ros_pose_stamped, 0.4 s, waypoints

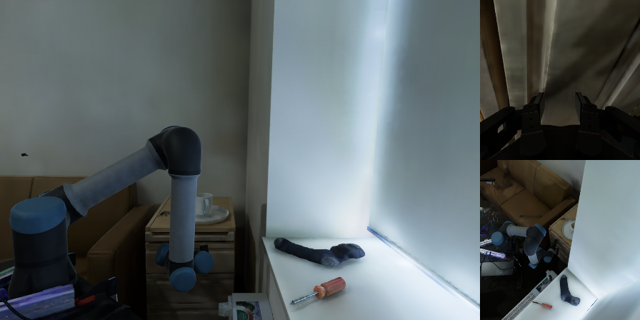R 544 105 77, 35 87 -34, -12 -32 -94, 39. Camera -278 -852 670, 79 61 -13, 61 -79 2
pose: {position: {x: 0.5438, y: 0.1051, z: 0.0770}, orientation: {x: -0.803, y: 0.153, z: -0.112, w: 0.565}}
gripper: {position: 0.0386}

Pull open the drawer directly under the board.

pose: {position: {x: 0.5272, y: 0.0909, z: 0.0763}, orientation: {x: -0.808, y: 0.156, z: -0.108, w: 0.558}}
gripper: {position: 0.0388}
